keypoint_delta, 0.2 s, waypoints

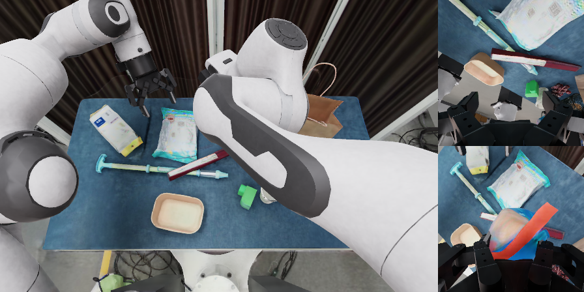R -12 565 325, -33 94 9, 73 20 66, 51. L -180 625 406, 31 75 -58, 75 18 63, 85. Camera 872, 0 91 41, 100 1 0

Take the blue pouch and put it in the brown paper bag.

R527483508502503504512504492 L474511505489518523482521516
